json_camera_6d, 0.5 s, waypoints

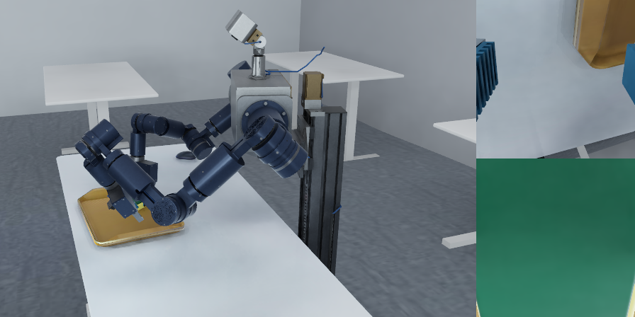R -385 157 1955, -8 96 26, 86 20 -48, 80. L -313 166 1594, 31 61 73, -41 -60 68, 47. Base. Head 0 52. Camera 870, 0 -94 -34
{"right": {"position": [-0.385, 0.157, 1.955], "rotation": [0.510, -0.189, 0.839, 0.857, 0.198, -0.476], "gripper": 0.080}, "left": {"position": [-0.313, 0.166, 1.594], "rotation": [-0.857, 0.512, -0.059, -0.408, -0.605, 0.684], "gripper": 0.047}, "base": [0.000, 0.000, 0.000], "head": [0.000, 0.909]}

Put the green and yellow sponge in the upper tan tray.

{"right": {"position": [-0.386, 0.131, 1.950], "rotation": [0.510, -0.189, 0.839, 0.857, 0.198, -0.476], "gripper": 0.080}, "left": {"position": [-0.312, 0.166, 1.595], "rotation": [-0.857, 0.512, -0.059, -0.410, -0.606, 0.682], "gripper": 0.047}, "base": [0.000, 0.000, 0.001], "head": [0.000, 0.906]}
